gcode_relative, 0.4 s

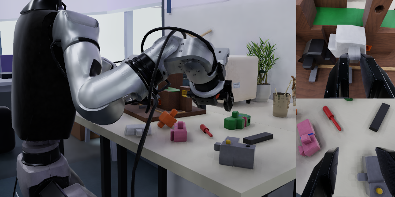R 236 -300 99, 68 36 -64, 48 -88 1, 46. L 317 94 76, 87 -5 -49, -5 -100 2, 14. Camera -232 -733 236, 55 81 -19, 83 -56 0

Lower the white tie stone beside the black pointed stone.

T1 G91 G1 X0.0 Y0.0 Z0.0 A0.0 B0.0 C0.0 S47.0
T2 G91 G1 X1.0 Y0.1 Z-9.1 A0.0 B0.0 C0.0 S0.0
